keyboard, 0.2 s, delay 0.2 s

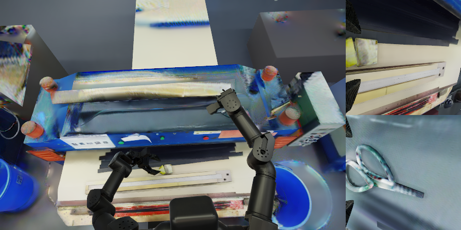R 362 1096 598, 39 91 14, -33 0 94, 95. L -102 1371 319, 76 64 -10, 6 -22 -97, 75. Camera 1450, -1 89 46, 100 1 0

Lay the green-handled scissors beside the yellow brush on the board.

R> a1 f3 s1 q1 x1
